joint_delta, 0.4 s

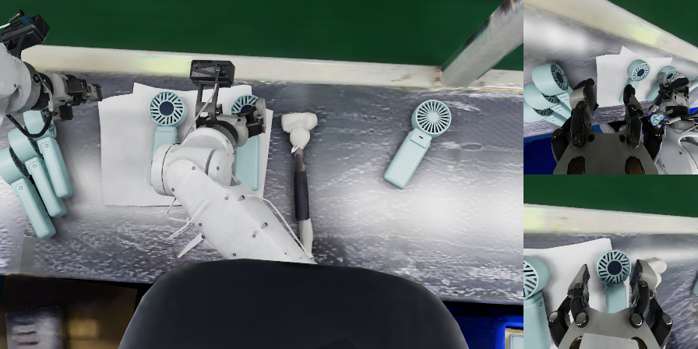R joints -61 -112 49 -58 -114 48 64, 471 53 44, 63 -23 -74, -6 -97 25, 77. L joints 57 -44 -67 -87 19 28 -78, 454 321 116, 20 -28 -94, 25 -91 32, 48. Camera 185 2 1029, 17 1 -99, 5 -100 0

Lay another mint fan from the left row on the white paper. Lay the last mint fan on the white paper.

R466555494326460449613501 L406545612556506543471499
